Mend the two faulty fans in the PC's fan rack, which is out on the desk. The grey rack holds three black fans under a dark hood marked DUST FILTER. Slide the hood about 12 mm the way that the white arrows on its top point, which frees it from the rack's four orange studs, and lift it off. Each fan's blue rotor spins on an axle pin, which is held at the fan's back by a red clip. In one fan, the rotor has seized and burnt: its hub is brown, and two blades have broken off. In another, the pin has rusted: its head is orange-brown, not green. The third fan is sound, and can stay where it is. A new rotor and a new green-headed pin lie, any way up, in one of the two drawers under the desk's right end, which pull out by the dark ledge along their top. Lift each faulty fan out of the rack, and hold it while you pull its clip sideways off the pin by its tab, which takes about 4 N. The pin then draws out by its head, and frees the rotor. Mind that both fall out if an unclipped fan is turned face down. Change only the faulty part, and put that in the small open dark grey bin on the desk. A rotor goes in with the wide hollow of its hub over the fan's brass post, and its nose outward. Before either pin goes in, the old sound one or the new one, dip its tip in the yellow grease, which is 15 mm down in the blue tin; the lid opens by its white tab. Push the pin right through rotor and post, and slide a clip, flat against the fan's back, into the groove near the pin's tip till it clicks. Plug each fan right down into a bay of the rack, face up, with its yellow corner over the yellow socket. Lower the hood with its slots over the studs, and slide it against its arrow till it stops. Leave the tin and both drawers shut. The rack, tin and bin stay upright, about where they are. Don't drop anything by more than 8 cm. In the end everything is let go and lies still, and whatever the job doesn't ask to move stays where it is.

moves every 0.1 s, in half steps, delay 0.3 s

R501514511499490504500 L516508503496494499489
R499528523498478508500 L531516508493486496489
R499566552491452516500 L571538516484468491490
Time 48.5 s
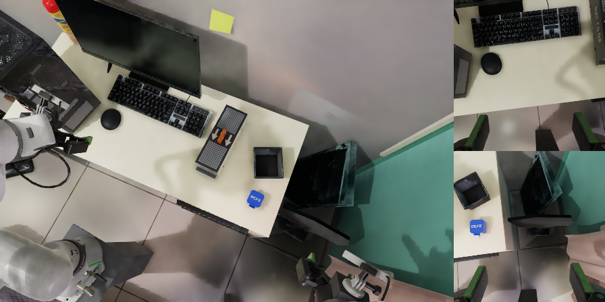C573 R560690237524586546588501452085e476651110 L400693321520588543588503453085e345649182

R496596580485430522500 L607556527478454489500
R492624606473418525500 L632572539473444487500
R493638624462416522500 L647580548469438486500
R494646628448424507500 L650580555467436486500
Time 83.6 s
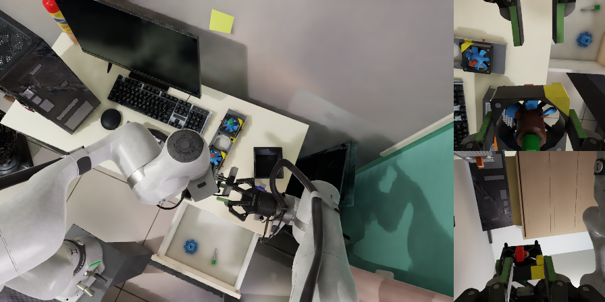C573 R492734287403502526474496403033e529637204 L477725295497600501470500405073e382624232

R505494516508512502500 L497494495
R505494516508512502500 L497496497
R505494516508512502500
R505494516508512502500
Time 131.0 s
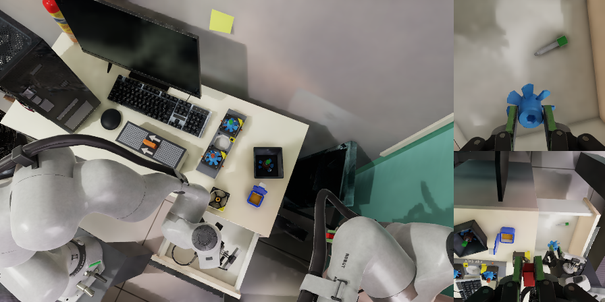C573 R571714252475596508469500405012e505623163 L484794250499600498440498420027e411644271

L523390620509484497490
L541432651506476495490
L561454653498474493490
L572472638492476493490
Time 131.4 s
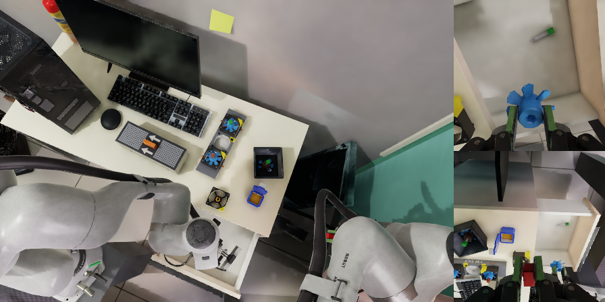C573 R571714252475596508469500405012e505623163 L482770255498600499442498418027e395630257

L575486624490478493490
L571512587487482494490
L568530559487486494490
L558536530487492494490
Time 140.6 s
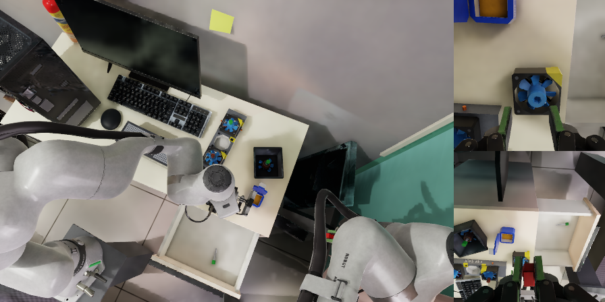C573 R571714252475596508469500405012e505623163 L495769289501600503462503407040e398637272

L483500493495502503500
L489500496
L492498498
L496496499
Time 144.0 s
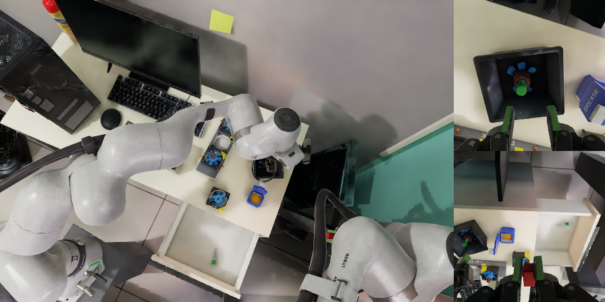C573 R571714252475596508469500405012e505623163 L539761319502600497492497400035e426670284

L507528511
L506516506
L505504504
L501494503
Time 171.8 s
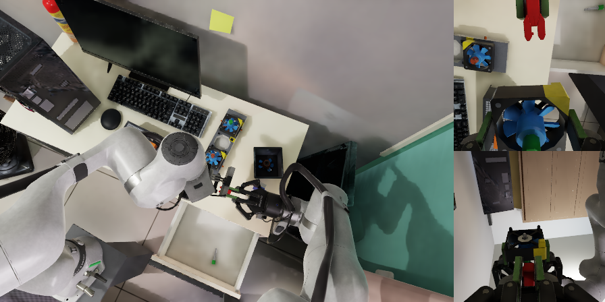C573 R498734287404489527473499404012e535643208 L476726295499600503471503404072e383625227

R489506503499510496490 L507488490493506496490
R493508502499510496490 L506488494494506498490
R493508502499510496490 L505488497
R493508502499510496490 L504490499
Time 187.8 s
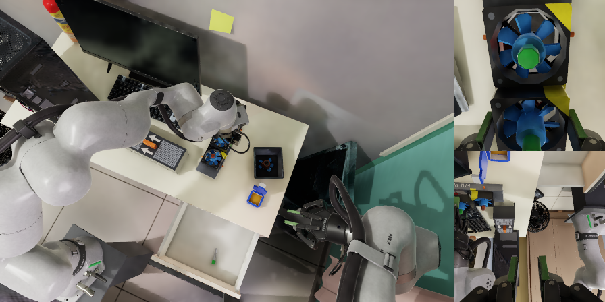C573 R544722266425561525469500405021e518625177 L496780345499600500589501455072e406657292

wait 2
L498506499
L498514499
L499520497
L501524498
L501518498
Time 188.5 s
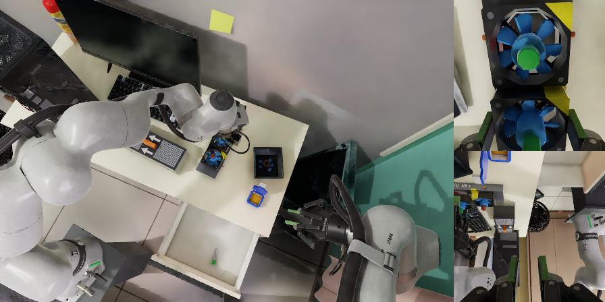C573 R544722266425561525469500405021e518625177 L496780345499600500589501455072e406657292

L500512500
L500506500
hold
hold
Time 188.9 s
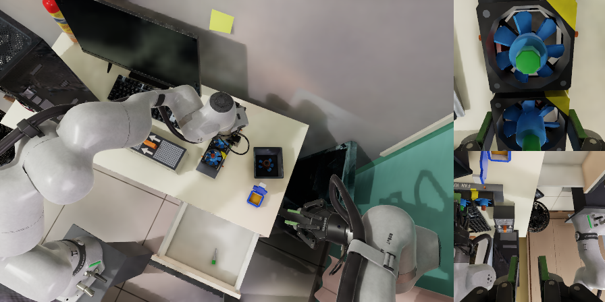C573 R544722266425561525469500405021e518625177 L496783345499600500589501455072e407658293

hold
L500500500500500500514
L500500500500500500513
L500500500500500500513
L500500500500500500509
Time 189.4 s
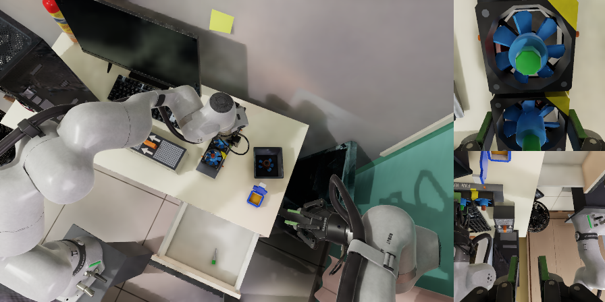C573 R544722266425561525469500405021e518625177 L496783345499600500589501455072e407658293

L500482500
L500464500
L500418500
L499376497
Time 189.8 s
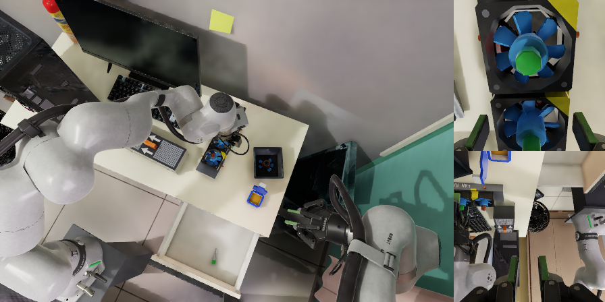C573 R544722266425561525469500405021e518625177 L496783345499600500589501455085e407658292

L479368460
L457378422
L438426395493502502500
L424470380492502504500
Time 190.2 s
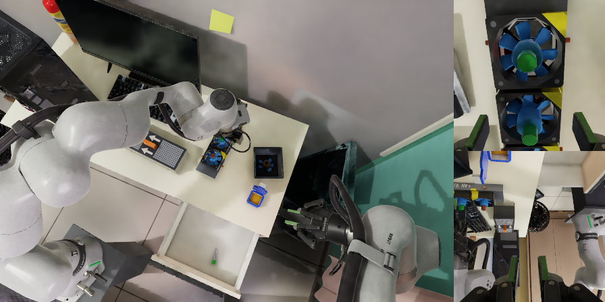C573 R544722266425561525469500405021e518625177 L498772346500600503589501455085e405653289

L429510398493500502500
L445534422494498500500
L462534448494498498500
L476528470494498498500
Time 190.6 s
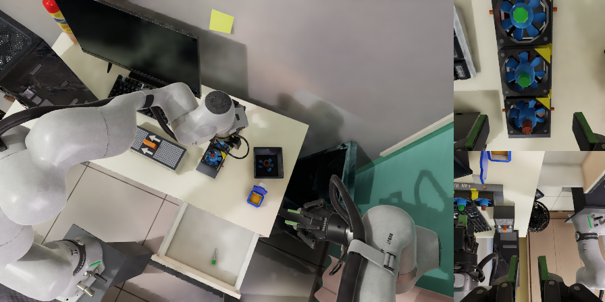C573 R544722266425561525469500405021e518625177 L492764334499600503589502454085e401644282

L484512483
L490500491
L494496494
L494496494
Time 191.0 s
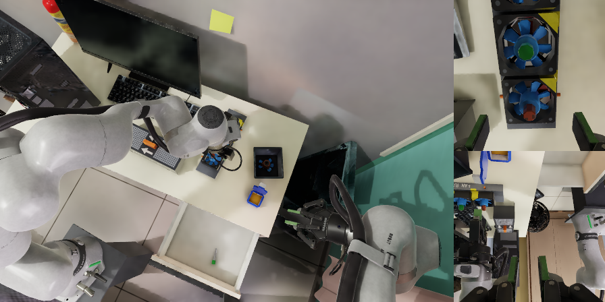C573 R544722266425561525469500405021e518625177 L488770328499600501589502454085e399642280

L494496494
L494496494
L494496492
L494496492
L497496491
L498494493
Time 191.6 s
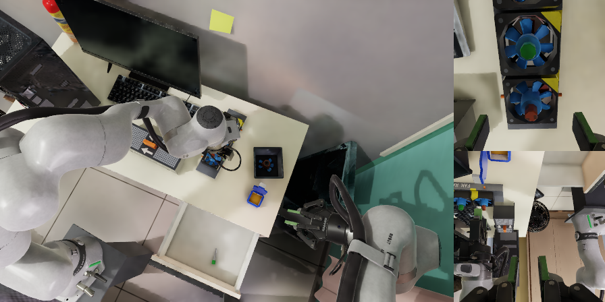C573 R544722266425561524469500405021e518625177 L488770329499600501589501455085e399642280

L497494495
L499494497
hold
hold
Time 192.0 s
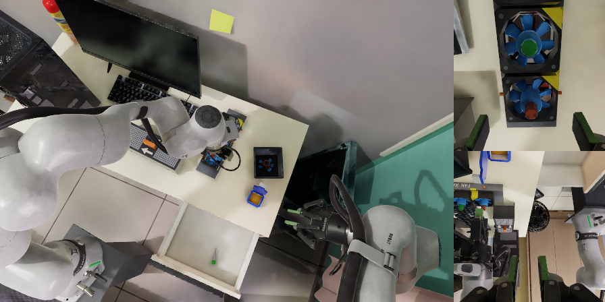C573 R544722266425561524469500405021e518625177 L487770328500600500590500456085e398642280

hold
hold
hold
hold
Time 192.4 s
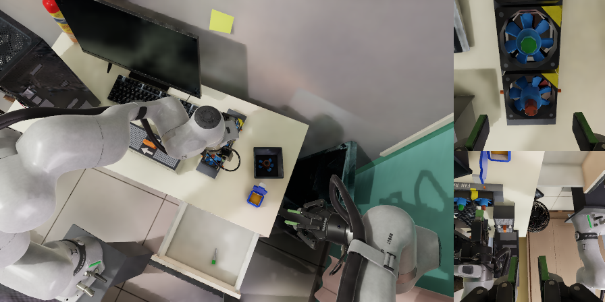C573 R544722266425561524469500405021e518625177 L487769327500600500590500455085e398641279

hold
hold
L500516500
L500532500
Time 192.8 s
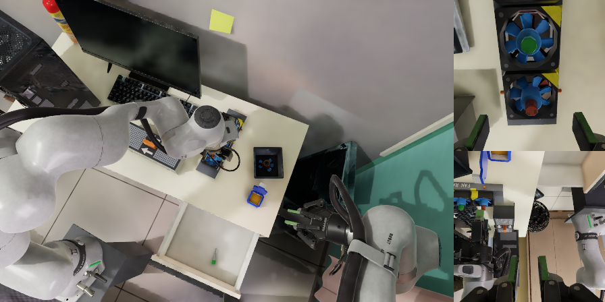C573 R544722266425561524469500405021e518625177 L487769327500600500589500455085e398641279

L502550501
L503566503
L506574506
L508576509
L510564509
L512550510
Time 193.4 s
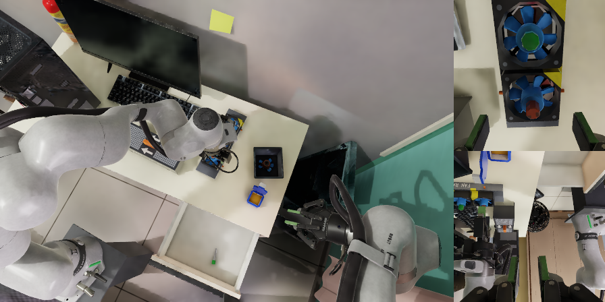C573 R544722266425561524469500405021e518625177 L486774326500600498589499455085e399643281

L511532512
L512520514506498502500
L512514514506498502500
L512514514506498502500
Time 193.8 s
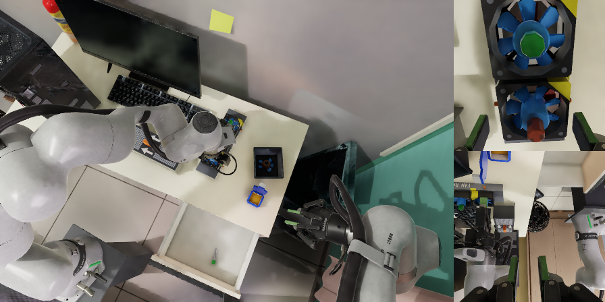C573 R544722266425561524469500405021e518625177 L485781326500600497589498454085e400646284

L512514514506498502500
L512514514506498502500
L513512512
L512510508
L510508507
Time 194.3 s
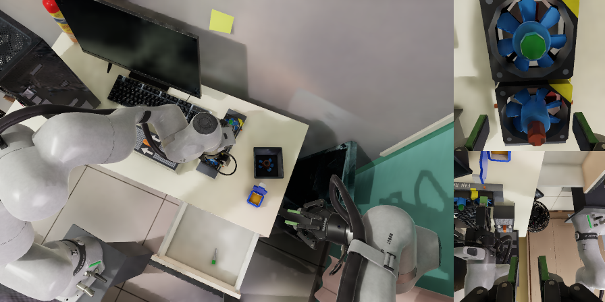C573 R544722266425561524469500405021e518625177 L485781326500600498589499454085e401646284

L505504506
hold
hold
L496496499
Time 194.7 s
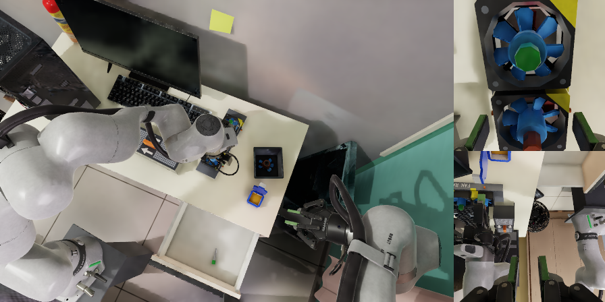C573 R544722266425561524469500405021e518625177 L487783327500600500589500455085e402648285

L497496497
L497496497
L497496497
L497496497
L497496497
L497496497
L497496497
L497482497
L497468497
L497442497
L493422496
L494420492
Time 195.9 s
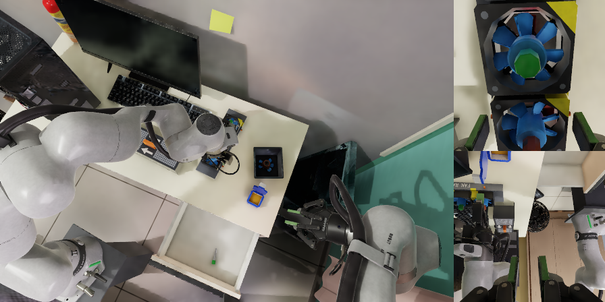C573 R544722266425561524469500405021e518625177 L488783328500600500589500455085e402647285

L493426487
L494452479
L495474475
L493490477494502500500
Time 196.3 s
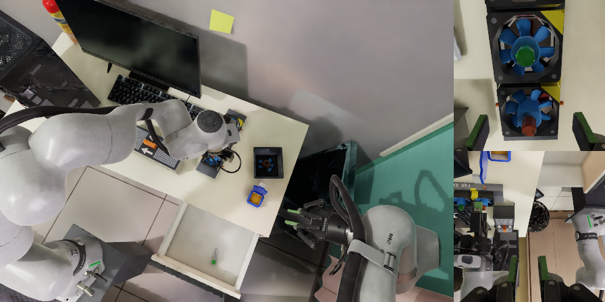C573 R544722266425561524469500405021e518625177 L488774328500600502589501455085e400644282

L490498478494502500500
L489500482494502500500
L490498484494500498500
L490498484494500498500
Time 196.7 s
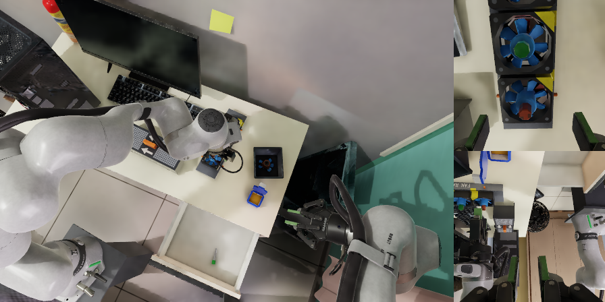C573 R544722266425561524469500405021e518625177 L489769327499600503589502455085e399642279

L492498485494500498500
L491496489
L492496493
L494494498
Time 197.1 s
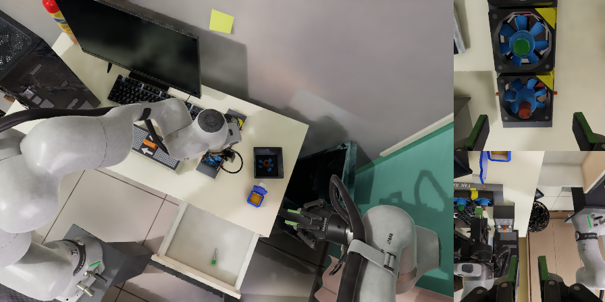C573 R544722266425561524469500405021e518625177 L489770327499600502590501456085e399642279

L498496499
hold
hold
L504502499
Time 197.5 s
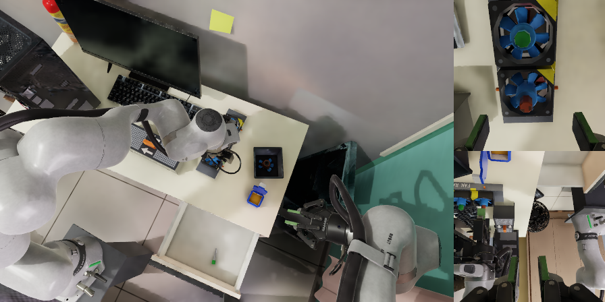C573 R544722266425561524469500405021e518625177 L488769325499600500589501455085e399641279

L504504501
L504504501
L504502501
L504504501
L504502501
L504502501
L500518506
L499532510
L498550514
L497566518
L499572516
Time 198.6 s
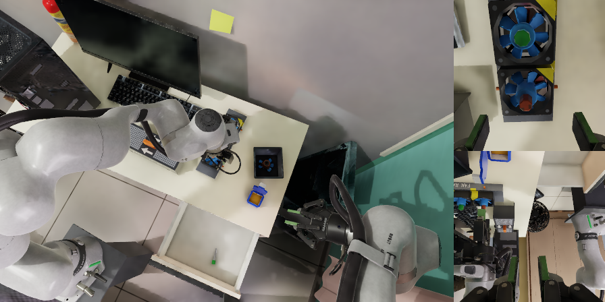C573 R544722266425561524469500405021e518625177 L488769325500600500589500455085e399641279

L502574515
L505560512
L507546511
L509528513
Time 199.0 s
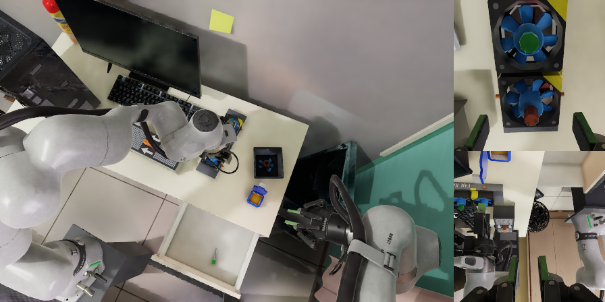C573 R544722266425561524469500405021e518625177 L486776326501600499590499456085e399644282

L508516515505500504500
L508510515505500504500
L507508517505500504500
L507508517505500504500
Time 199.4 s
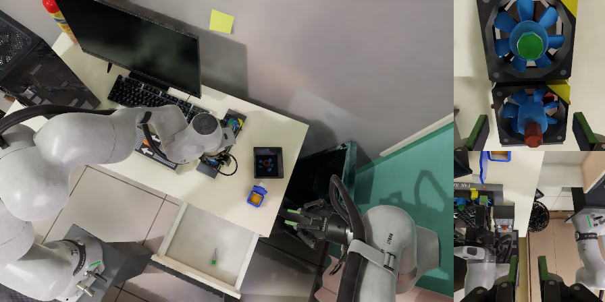C573 R544722266425561524469500405021e518625177 L486782325501600497589498455085e401646284

L507508517505500504500
L509508513
L508508509
L505508504
L499504502
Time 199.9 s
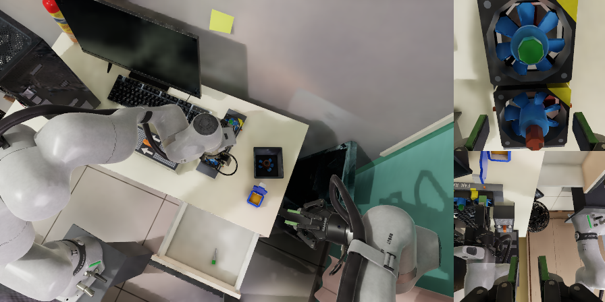C573 R544722266425561524469500405021e518625177 L486782327501600499589499454085e401647284

hold
L496496501
L496496499
L496496499
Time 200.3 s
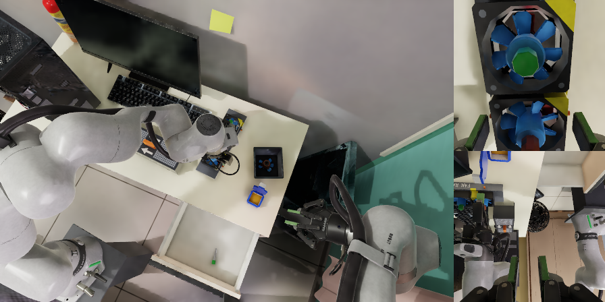C573 R544722266425561524469500405021e518625177 L488784327500600500589500455085e403648285

L497496497
L497496497
L497496497
L497496497
L497496497
L497496497500500500460
L497496497500500500460
L497496497500500500460
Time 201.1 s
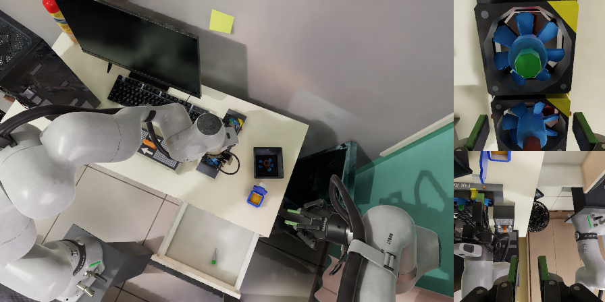C573 R544722266425561524469500405021e518625177 L487783328500600500589500455085e403648285

L497496497500500500460
L499496497500500500460
L499498497500500500460
L495488496
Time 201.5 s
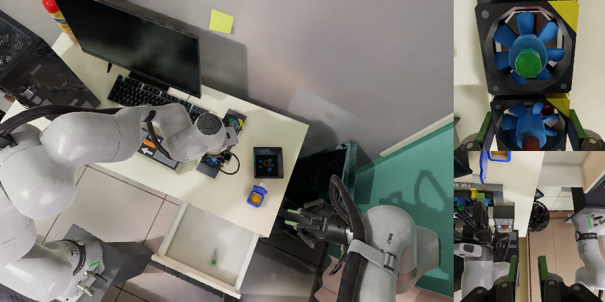C573 R544722266425561524469500405021e518625177 L487783328499600500589500455072e403648285

L494480494
L494462494
L493446496
L493416496
L494390494
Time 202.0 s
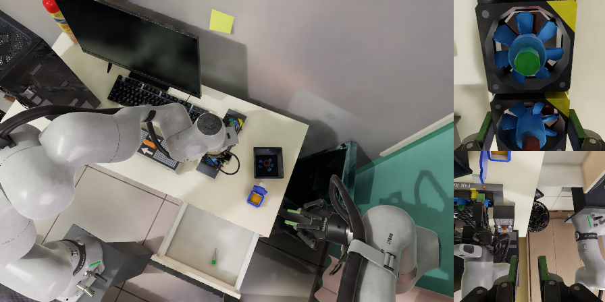C573 R544722266425561524469500405021e518625177 L487782328499600500589501455072e402647284

R484508510505500512513 L489360480499498497490
R471516518507500523513 L483338467
R441534536517500547512 L471342432499496497490
R421556551521500567500 L459352403499492497490
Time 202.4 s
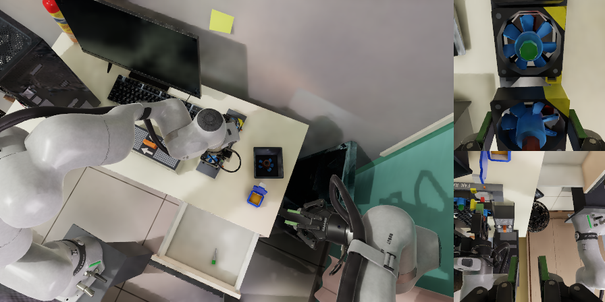C573 R544722266424560524469500405021e519626178 L488768327499600501590502457072e398641278

R403570562524500577500 L450370386499490497490
R397578569522500578500 L445382380501490498490
R391570569518502564500 L447396394501492498490
R389554566516500551500 L453406408501492496490
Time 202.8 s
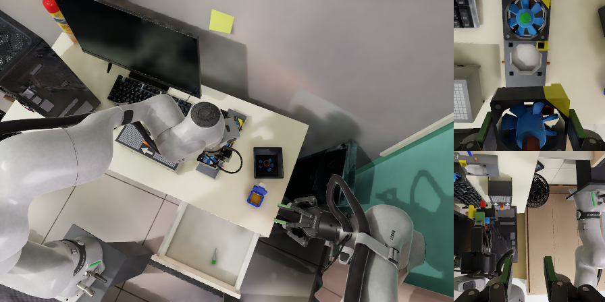C573 R532724271411535529470501405033e525629185 L485745316499600499592501462072e392631261

R387530559511500533500 L466422427501494496490
R385512554507500519500 L477434440502496494490
R387502549502500507500 L488452457500500494490
R388500543 L497466468498502493490
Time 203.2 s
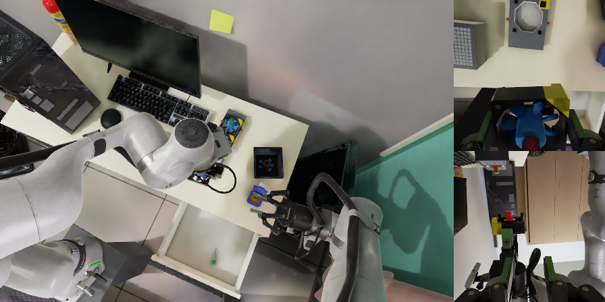C573 R518733278405506531469500405033e534637199 L479732302497600500595503468072e386625241

R402504532 L504480480496504492490
R415506524499504497500 L509488490494504492490
R439504515497506495500 L513490493494504492490
R457504510497506495500 L514490496494504492490
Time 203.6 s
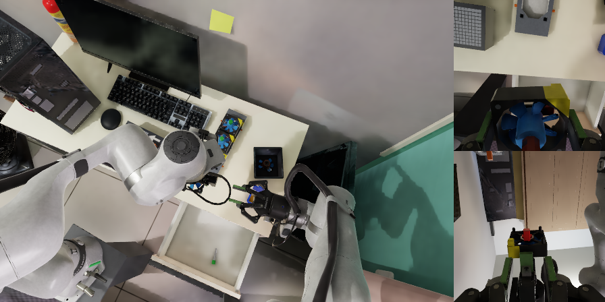C573 R502733286404498529471500404033e532639204 L475726295496600502595504471072e382624230

R474504504497506495500 L514490496494506492490
R482502503499506496500 L514488496494506492490
R487504502499506496500 L513488500496504492490
R487504500497506495500 L510490501497504495490
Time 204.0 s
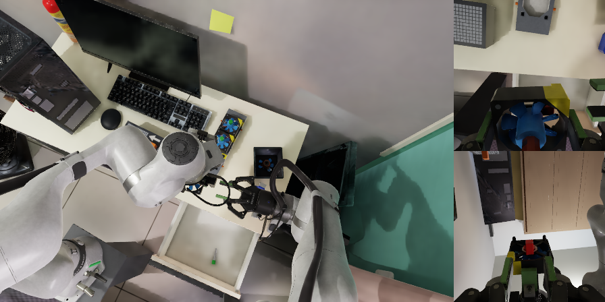C573 R493734288404498528472500404033e529639205 L475726294497600502596503471072e382624229

R487506500497506495500 L510490501
R487504500497506495500 L508494500
R487502500 L508496500
R490500499 L504498501
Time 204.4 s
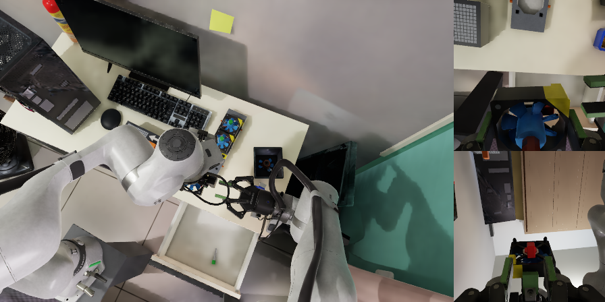C573 R493734289404498529471500404033e529638205 L475725294499600500595501469072e381624229

R496500501
hold
hold
R504502501
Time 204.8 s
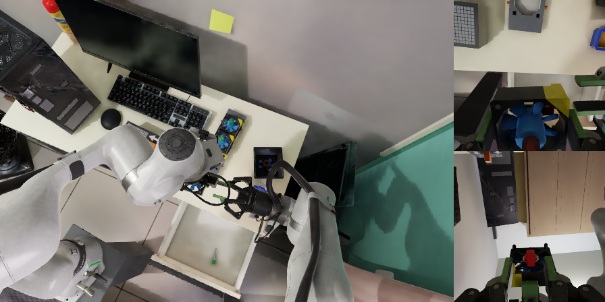C573 R491734289405500531469500405033e528637204 L476724294500600500595500468072e381624228

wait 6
R488500505
R473498506
R459498510
R448498511
R444500512
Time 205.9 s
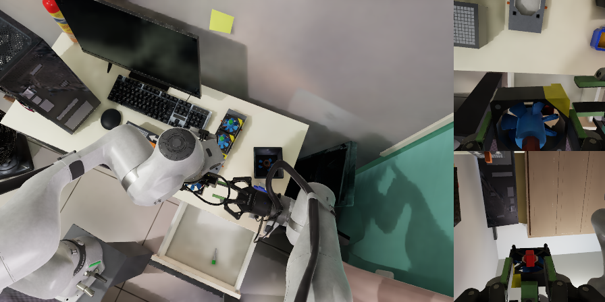C573 R491734289405501532468500405033e527637203 L476724294500600500595500468072e381624228

R444500512
R453498509
R462498507
R476498503
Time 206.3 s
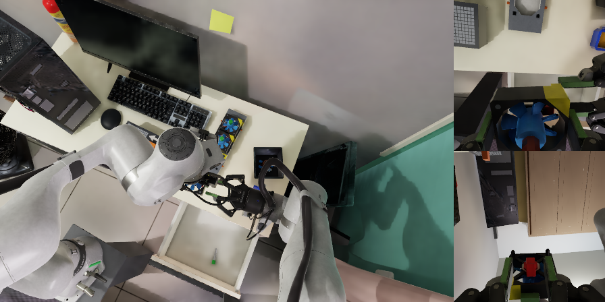C573 R485734291405500532468499405033e525637204 L476724294500600500595500468072e381624229

R485496500
R490496499
R492496498
R492496498
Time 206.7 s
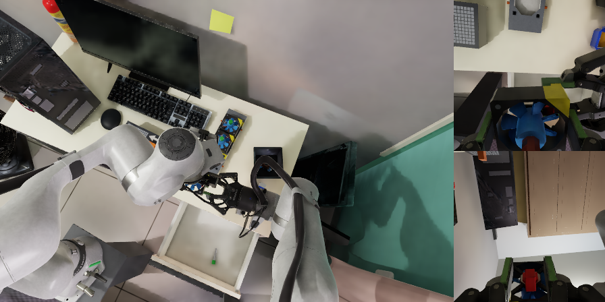C573 R480734292405500531469499405033e524636205 L476724294500600500595500468072e381624229

R492496498
R492496498
R494496498
R496496499
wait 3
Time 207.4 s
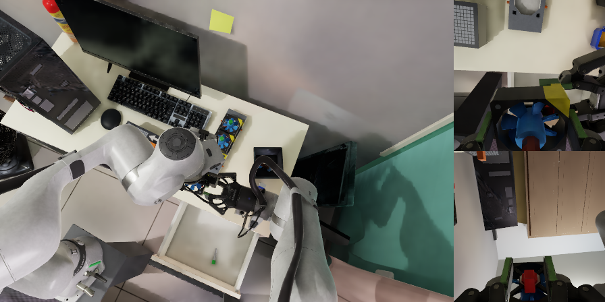C573 R479733292405500531469500405033e523636204 L476725294500600499595500468072e381624229

hold
hold
R500502500499498502484
R502502501499498502484
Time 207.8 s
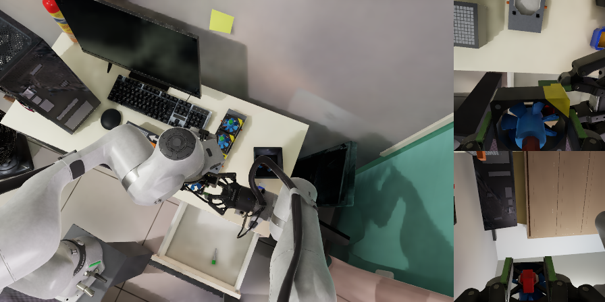C573 R479733292405501531469500405033e523636204 L476724294500600499595500468072e381624229

R499496502499498502484
R499490502
R499486502
R499482504
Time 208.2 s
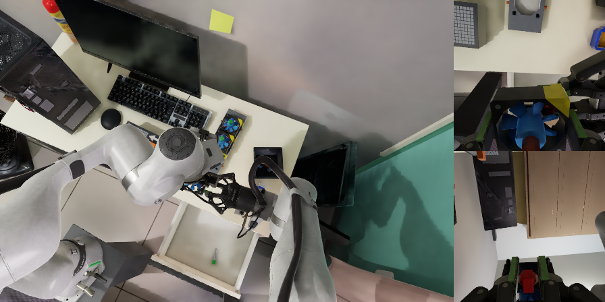C573 R479733292405501531469500405019e523636204 L476724294500600499595500468072e381624229

R499482504
R499484502
R499486502
R499488502
R499488502
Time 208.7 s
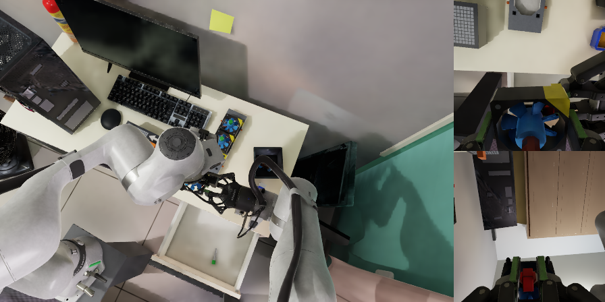C573 R479732292405501531469501405017e523635203 L476724294500600499595500468072e381624229

R499490502
R499490502
R499492502
R501494503
R501496503
